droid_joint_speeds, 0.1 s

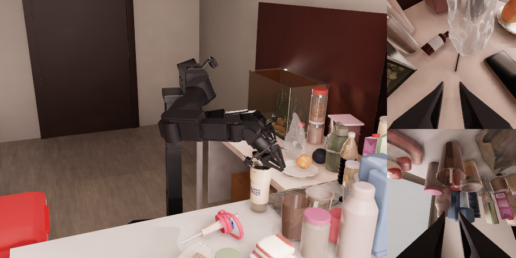R joints 67 61 -77 -85 101 1 -51, 315 -757 265, 59 -39 -70, 55 83 0, 25. L joints 19 -13 -25 92 23 -15 -58, 589 59 39, 54 -47 -70, -65 -76 0, 31. Torso joints 50. Base. Camera -207 -2018 896, 15 93 -34, 99 -16 0

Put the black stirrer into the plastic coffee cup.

[0.00, 0.00, 0.00, 0.00, 0.00, 0.00, 0.00, 0.74, 0.12, 0.00, -0.05, -0.22, 0.02, -0.23, 0.29, 0.68, 0.000, 0.000, 0.000, 0.00]
